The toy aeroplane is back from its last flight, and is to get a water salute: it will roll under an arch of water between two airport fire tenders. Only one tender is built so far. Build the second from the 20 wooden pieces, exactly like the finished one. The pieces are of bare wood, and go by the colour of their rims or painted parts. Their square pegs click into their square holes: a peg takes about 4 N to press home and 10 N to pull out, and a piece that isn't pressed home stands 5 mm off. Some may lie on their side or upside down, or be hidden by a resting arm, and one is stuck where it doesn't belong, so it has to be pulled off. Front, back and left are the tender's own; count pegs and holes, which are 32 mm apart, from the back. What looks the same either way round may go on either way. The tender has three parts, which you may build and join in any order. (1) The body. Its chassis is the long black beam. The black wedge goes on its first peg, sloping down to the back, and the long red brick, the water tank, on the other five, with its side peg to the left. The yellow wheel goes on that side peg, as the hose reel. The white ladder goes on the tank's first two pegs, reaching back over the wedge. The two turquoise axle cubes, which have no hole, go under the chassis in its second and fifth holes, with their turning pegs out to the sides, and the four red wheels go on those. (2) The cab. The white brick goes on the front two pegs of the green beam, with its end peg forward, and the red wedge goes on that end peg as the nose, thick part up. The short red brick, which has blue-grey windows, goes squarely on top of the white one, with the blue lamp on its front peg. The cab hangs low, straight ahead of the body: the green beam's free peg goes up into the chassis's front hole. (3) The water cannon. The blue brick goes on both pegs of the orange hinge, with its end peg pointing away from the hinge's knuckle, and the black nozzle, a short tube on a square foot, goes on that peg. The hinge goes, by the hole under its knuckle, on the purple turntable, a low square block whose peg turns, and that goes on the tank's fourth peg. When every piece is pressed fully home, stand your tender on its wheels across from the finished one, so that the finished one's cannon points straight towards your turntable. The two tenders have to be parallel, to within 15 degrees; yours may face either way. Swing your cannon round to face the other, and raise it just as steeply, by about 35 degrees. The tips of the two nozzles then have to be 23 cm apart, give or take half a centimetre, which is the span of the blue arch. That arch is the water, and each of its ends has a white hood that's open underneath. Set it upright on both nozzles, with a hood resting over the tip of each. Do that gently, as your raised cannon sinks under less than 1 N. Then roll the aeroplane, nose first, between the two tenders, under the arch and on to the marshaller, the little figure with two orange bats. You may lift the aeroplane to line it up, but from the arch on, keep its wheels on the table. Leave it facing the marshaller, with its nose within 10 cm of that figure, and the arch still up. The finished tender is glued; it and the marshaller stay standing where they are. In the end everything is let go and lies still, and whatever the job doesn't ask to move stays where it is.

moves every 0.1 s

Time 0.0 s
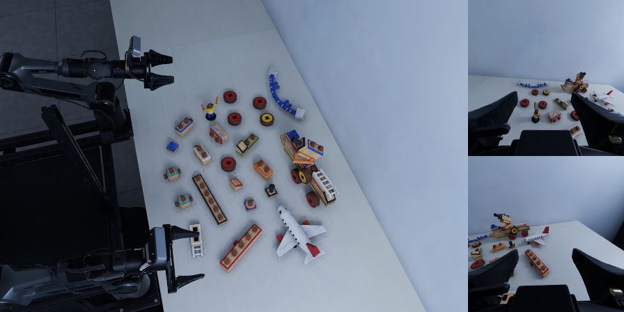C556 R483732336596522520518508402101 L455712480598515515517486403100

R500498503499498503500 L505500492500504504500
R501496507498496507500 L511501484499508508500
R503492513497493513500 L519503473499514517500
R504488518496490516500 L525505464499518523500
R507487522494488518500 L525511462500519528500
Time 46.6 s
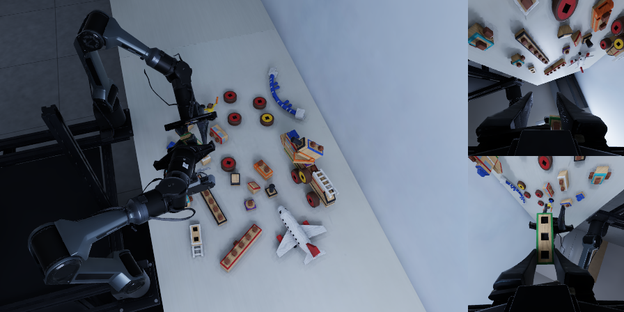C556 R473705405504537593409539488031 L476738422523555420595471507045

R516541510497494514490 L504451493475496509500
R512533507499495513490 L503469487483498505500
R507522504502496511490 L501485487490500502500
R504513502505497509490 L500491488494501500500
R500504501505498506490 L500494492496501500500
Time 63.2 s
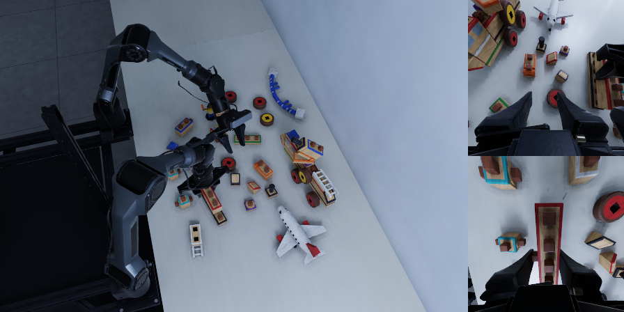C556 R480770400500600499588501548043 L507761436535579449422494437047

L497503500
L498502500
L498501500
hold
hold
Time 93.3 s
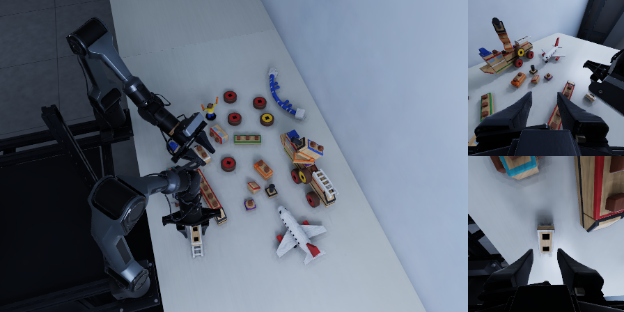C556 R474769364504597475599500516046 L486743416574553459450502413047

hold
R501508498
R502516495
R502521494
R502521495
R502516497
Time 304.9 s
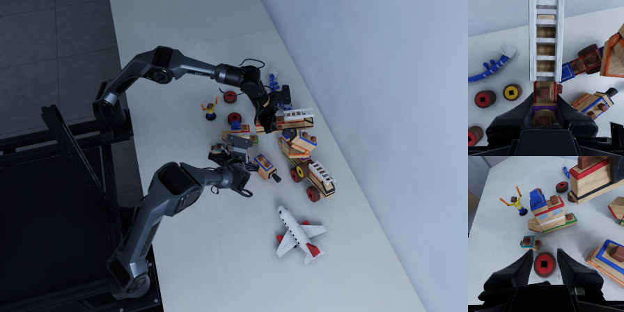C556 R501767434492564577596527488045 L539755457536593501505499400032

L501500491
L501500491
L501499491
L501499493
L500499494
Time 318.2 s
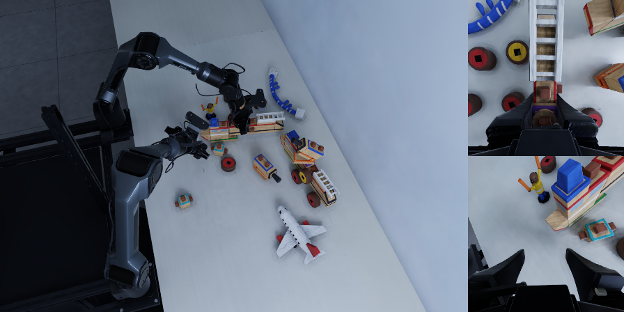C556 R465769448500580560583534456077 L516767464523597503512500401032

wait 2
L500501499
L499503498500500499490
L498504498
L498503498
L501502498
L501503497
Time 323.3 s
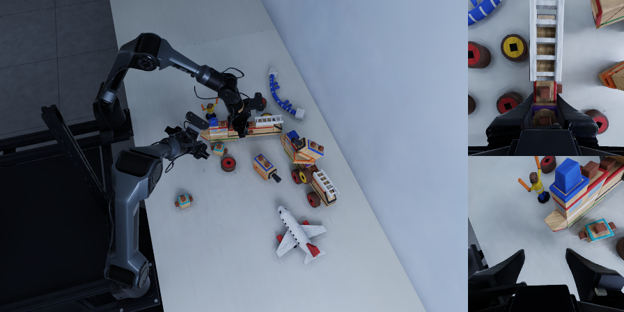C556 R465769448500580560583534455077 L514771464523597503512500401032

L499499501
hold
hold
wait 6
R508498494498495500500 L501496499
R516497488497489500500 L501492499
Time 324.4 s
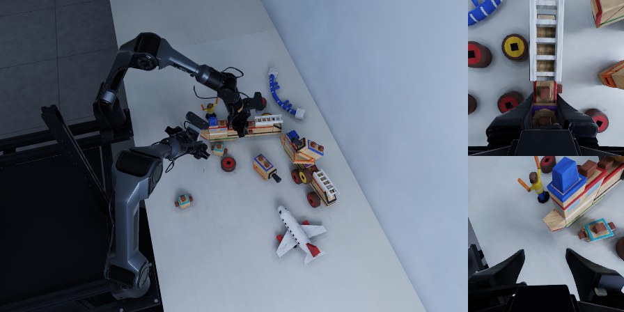C556 R465769448500580560583534456077 L514770464523597503511500401032

R517485478498481503500 L501477501500501499490
R515474471499475505500 L502463503500502497490
R518463462503467503500 L504448506501506494490
R523456458507462499500 L506439509502508491490
R538475451506461491500 L502433510504513490490
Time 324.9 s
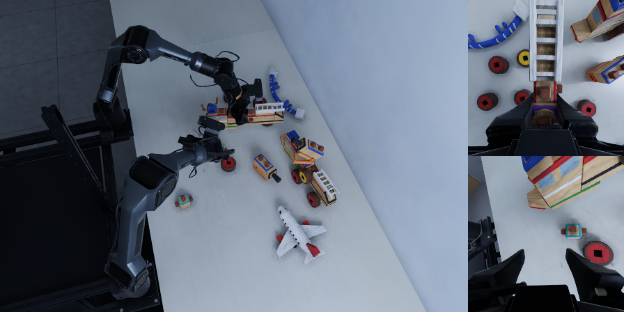C556 R476760434475579556593536490077 L515754466529596503504502400032

R551495448505463485500 L498431510506517489490
R554515445502468484500 L489432508509525491490
R553528443500472485500 L483434506511532492490
R541528446499476490500 L478449500513539495490
R532523451500478493500 L476463495514543498490
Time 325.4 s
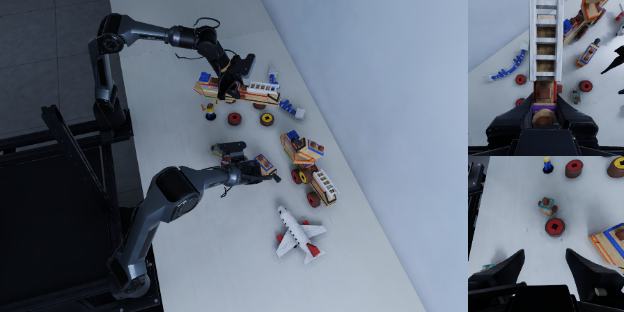C556 R499766412470583547595518527077 L509728469541591500465516408032

R520512461501482496500 L477485486514546502490
R512505470502485498500 L478502481513548506490
R504500482501490500500 L480519476511549509490
R499498491501494501500 L480530472509549511490
R497498496500497501500 L481543468505549513490
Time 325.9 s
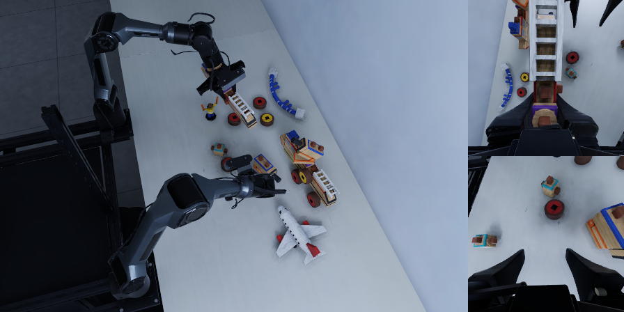C556 R504769403467584544591515540077 L500730461531595491415523453032

R497499498 L481553463503549515490
R497498498 L481557463499546515490
R497498498 L480557463497543515490
R498499498 L481555465495536514490
R499499499 L481553466494532513490
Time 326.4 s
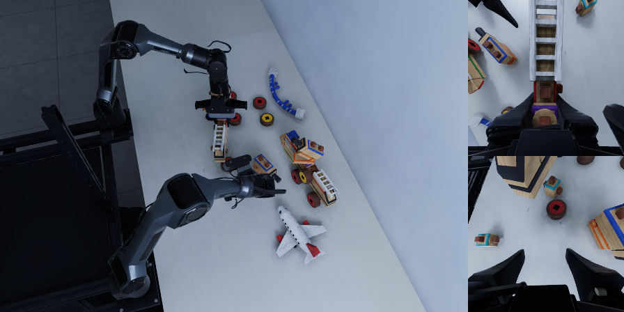C556 R504769403466584543590516541077 L494749450507598480401509506032

L484543473495520510490
L487533479497511508490
L492522485498504505490
L495515489499502503490
L495510492499501503490
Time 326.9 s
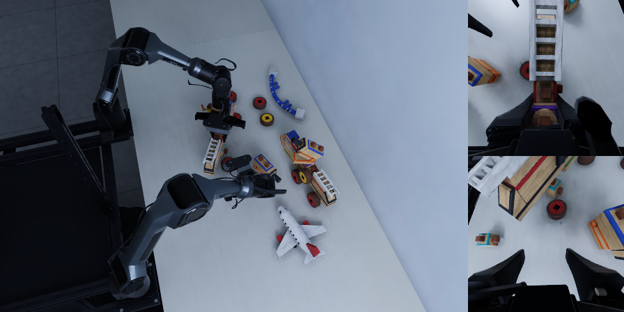C556 R504768403466584543590516541077 L491760443497597476403503523032

L495508493499501503490
L494507494499501504490
L494507494499501504490
L494506494499501504490
L494506494499500504490
L495505494499500503490
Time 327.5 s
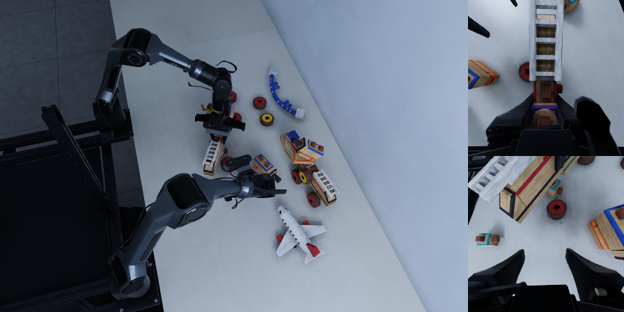C556 R504768403466584543590516541077 L490762442496597476403502523032

L496503496
L496501498
L497500500
hold
hold
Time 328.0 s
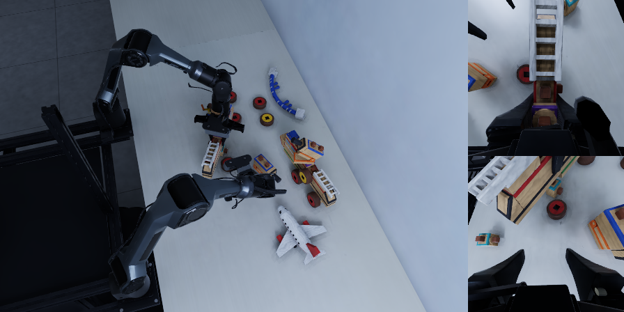C556 R504768403466584543590516541077 L489762441494597475403500524032

hold
R501501514502493493500
R502503529504486485500
R502504536506483481500
R502504537506484481500
R502503523504491488500
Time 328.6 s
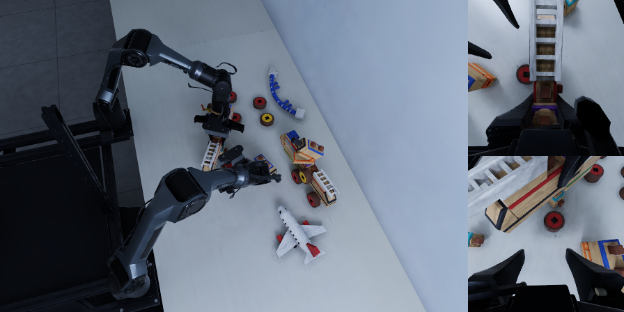C556 R504769413473586543582498557077 L489762441494597475403500524032

R503502512502496493500
R503502504500499497500
R503502503
R502502502
R501501502
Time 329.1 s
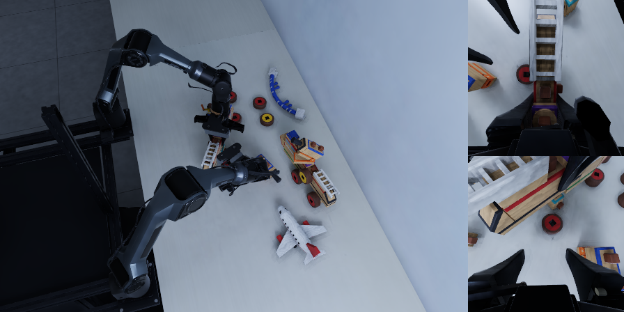C556 R505769414474587542580494560077 L489762441494597475403500524032

R501501502
R501501501
hold
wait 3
L500503499
L500505498501500500490
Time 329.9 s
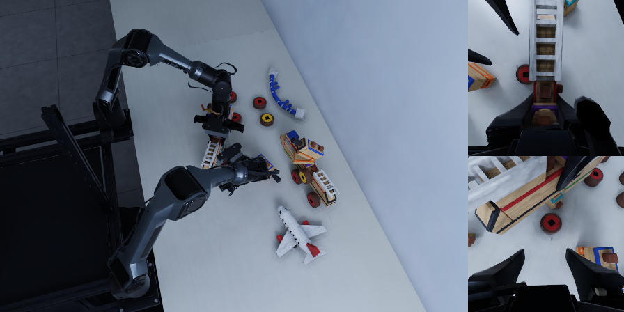C556 R505769415475587542580494560077 L489763441494597475403500524032

L500506498
L501506496
L502507497
L502508498
L502507499
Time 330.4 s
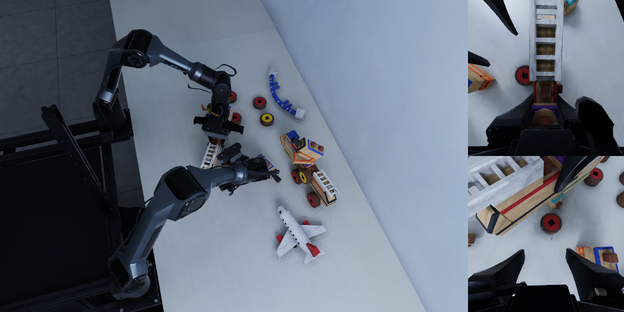C556 R505769415475587542580494559077 L489764441494597475403500524032

L501506499
L501505499
L502504499
L502504499
L502504499
L502504499
L501504499
L501503499
L501503499
L501503499
L500503499
L500503499
L500502499
L500502499
L500503499
L499503499
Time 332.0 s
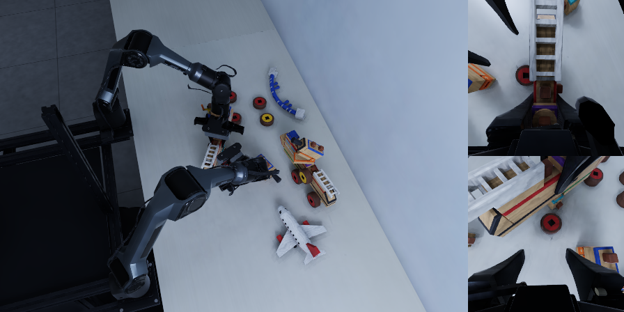C556 R505769415475587542580494559077 L489764440495597476403500523032

L499502500
L498502500
L498503500
L498502500
L499501500
L500501500
L501501499
L502502499
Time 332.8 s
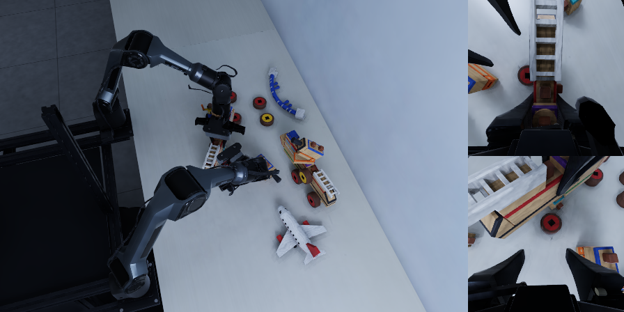C556 R505769415475587542580494559077 L490764440495597476403501523032

L501502499
L499502500
L496502501
L494502502
L493502503501500503490
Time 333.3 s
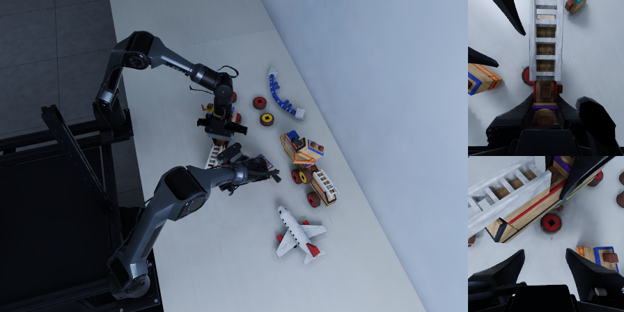C556 R505769415475587542580494559077 L492764440498597476403504524032

L493503504
L493503504
L493503504
L493503504
L493503504
L493503504
L493503504
L494503503
L494502503
L494502503
L494502503
L494502503
L494502503
L494502503
L494502503
L494502503
L494502503
L494502503
L494502503
L494502503
L498498501500500501490
L502494499499499499490
L502492500
L502490501
L502488502
L503486504
L504487503
L507487502500500496490
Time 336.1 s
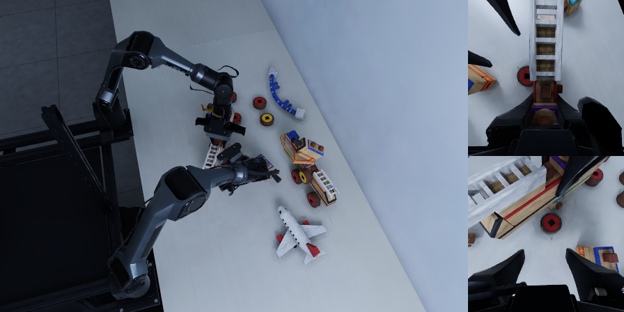C556 R505769415475587542580494559077 L490764440493597476403499524032

L510487502500499495490
L511486502499499494490
L511486502499499494490
L511486502499500494490
L510487501499500495490
L509487501500500495490
L508488501500500495490
L506491501499500496490
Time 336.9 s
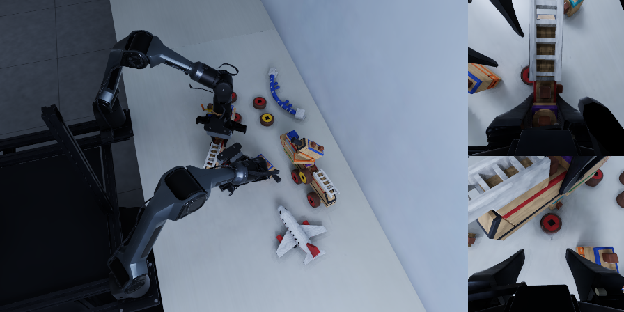C556 R505769415475587542580494559077 L492762440496597476403502524032

L504496500
L503499500
L502500499
L502500499
hold
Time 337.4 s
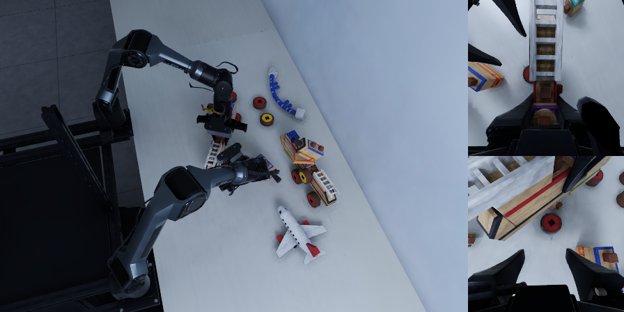C556 R505769415475587542580494559077 L492761440498597476403503524032

hold
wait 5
L494501501501499502490
L490501502502498503490
L488501502502498504490
L488502502502499504490
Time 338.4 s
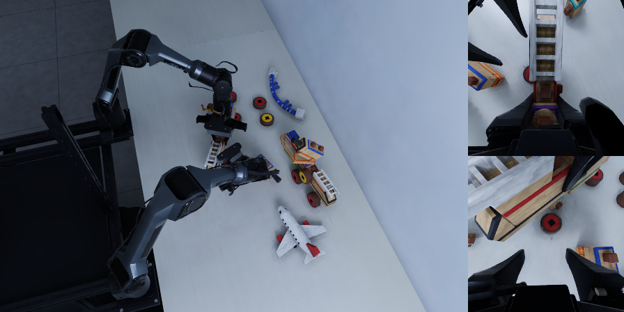C556 R505769415475587542580494559077 L492760440498597475402503522032

L490502502502500504490
L490505501502501503490
L491508500502501503490
L491509500502501503490
L493510501
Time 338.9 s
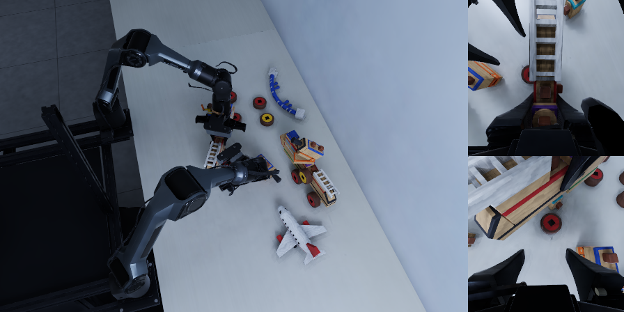C556 R505769415475587542580494559077 L491761440497597475402502521032

L493511501
L493510501
L493509500502501502490
L493508499502501503490
L493507498501501503490
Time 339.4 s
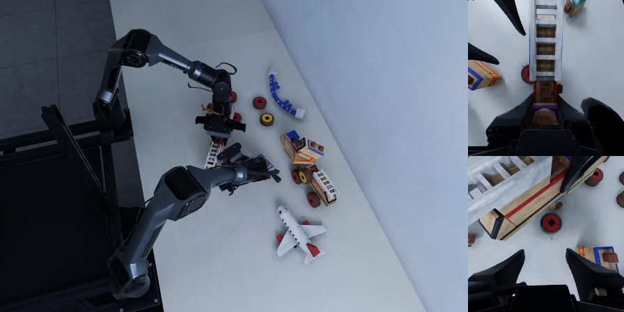C556 R505769415475587542580494559077 L491762440497597476402503521032

L492507498501501503490
L493507499502501503490
L493507499502501503490
L493507499501501503490
L493506499501501503490
L493506500
L495504500
L497502500
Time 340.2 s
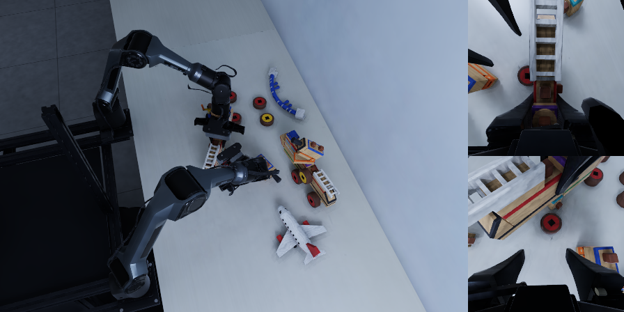C556 R505769415475587542580494559077 L490763440495597476402501522032

L498501501
hold
hold
hold
hold
L500500502
L500500503
L500500503
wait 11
L500500499
L500500497500501499490
L500501497
L500501497
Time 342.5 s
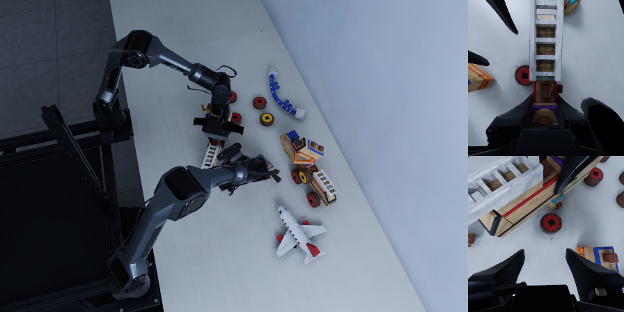C556 R505769415475587542580494559077 L489764440494597477402499522032

L501502497
L501503498
L502503498
L502503498
L501503498
L502503498
L502503498
L501503498
L501502498
L501502498
L500502499
L500502499
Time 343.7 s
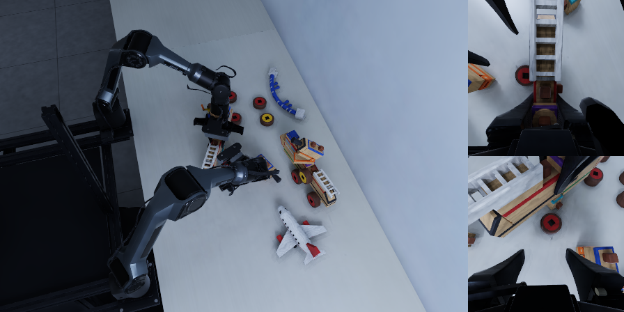C556 R505769415475587542580494559077 L489764440495597477403500522032

L500502499
L500502499
L499502499
L500502499
L499502499
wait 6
L500496501
L500491502
L499492502
L500493502
L501494503
L503494504
L503496504
L502497503
L502497503
L502497503
L502497502
L501497500
L501497500
L501497500
L501498500
L501498500
L501497500
L501497500
L501498500
L500498500
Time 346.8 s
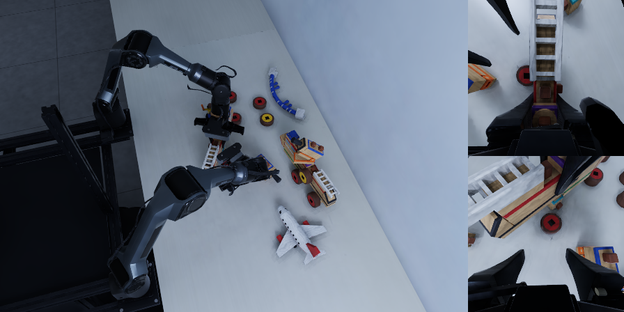C556 R505769415475587542580494559077 L490764440495597477403501523032

L500498500
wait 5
L501499501
L502500501
L501500500
L500500498
L501500499500501499490
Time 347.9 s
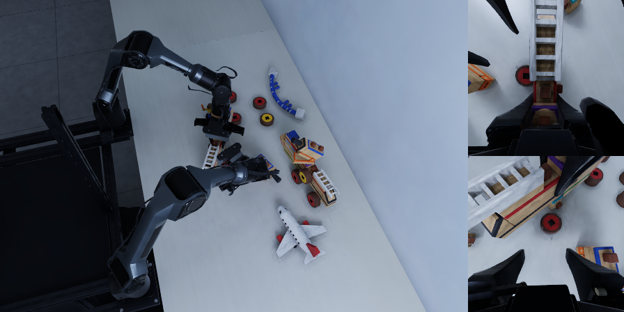C556 R505769415475587542580494559077 L490765440494597477403500523032

L501501499
hold
hold
hold
hold
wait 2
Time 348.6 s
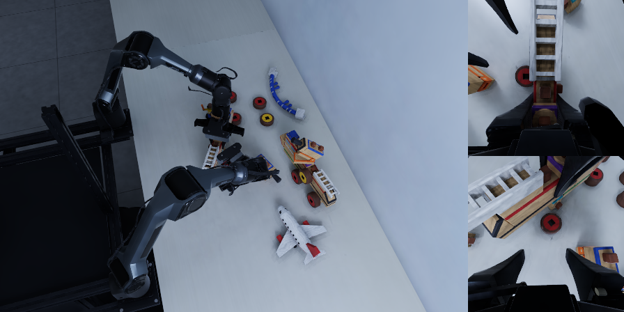C556 R505769415475587542580494559077 L490765440494597477403500523032

hold
hold
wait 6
L498506500500500501490
L497513501501500502490
L494517502502501503490
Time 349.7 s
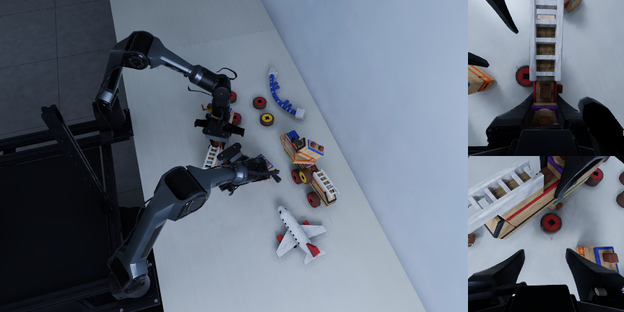C556 R505769415475587542580494559077 L490766440495597477403501523032

L492519504502501505490
L490521504502501506490
L490522504502501506490
L490520504502500506490
L490518504502500505490
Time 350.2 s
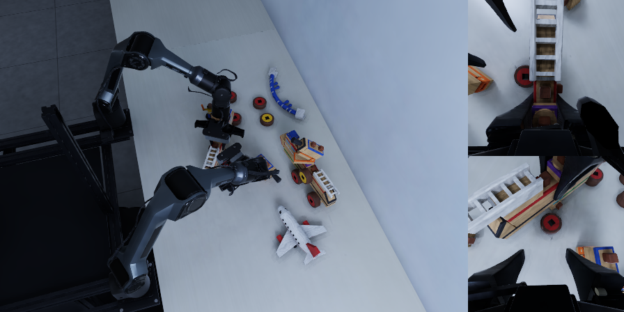C556 R505769415475587542580494559077 L490767440495597477403500524032

L490518504502500505490
L490518504502500506490
L490518504502500506490
L490518504502500506490
L495510503501500504490
L498502502500499502490
L500498501500499501490
L502494500499499500490
L502495500
L501495501
L501495500
L501496500
L501496500
L501495501
L501496500
L501496499
L501496499
L502496499
L503497500
L504497500
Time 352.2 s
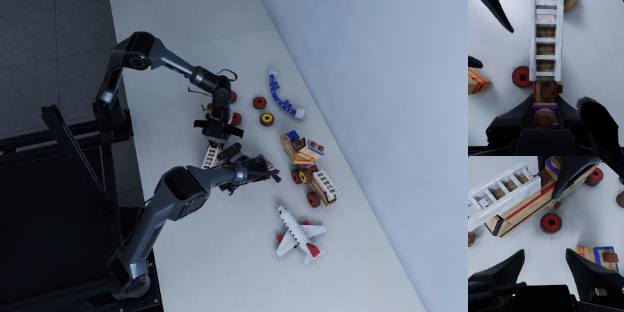C556 R505769415475587542580494559077 L489767440493597477403499524032

L504497500
L503497500
L502498500
L502499499
L502499499
L502499500
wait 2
L500495500
L498491500500500500490
L495481496501498498490
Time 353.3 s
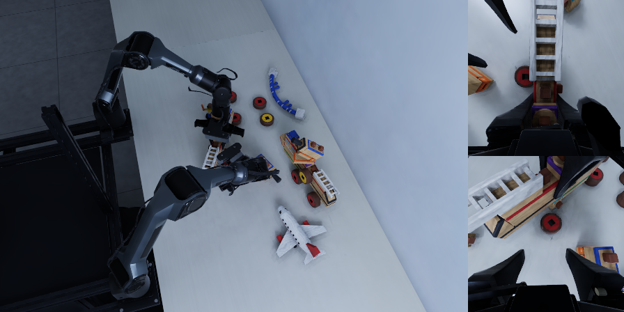C556 R505769415475587542580494559077 L490765440495597477403500523032

L491472492503496497490
L479473483504489494490
L466479475504485493490
L453489467502480494490
L449494463500477496490
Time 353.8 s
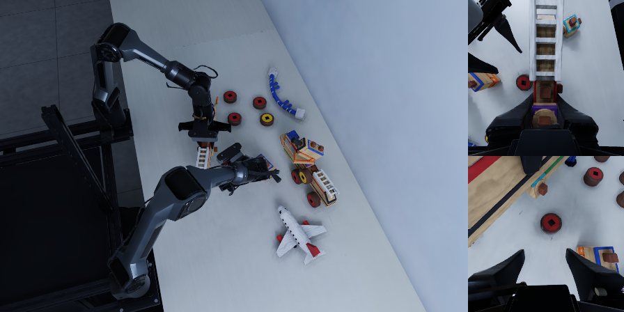C556 R505769415475587542580494559077 L482755432506598479401508507032

R488503497495500502500 L447500462498474499490
R476506493490500503500 L447504463496472502490
R463508487485499504500 L450511465495471505490
R457507483483499504500 L454516466495471507490
R465503484486499503500 L469519476496479505490
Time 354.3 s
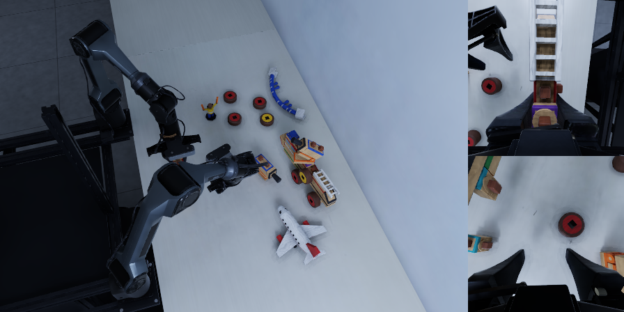C556 R494773411472592528580506560077 L459757415510597479407502464032

R473500486488499502500 L482520485498488502490
R485498491493499501500 L492516493499496500490
R493497495497500501500 L496514497
R497496497 L497511499
R497496498 L497508500
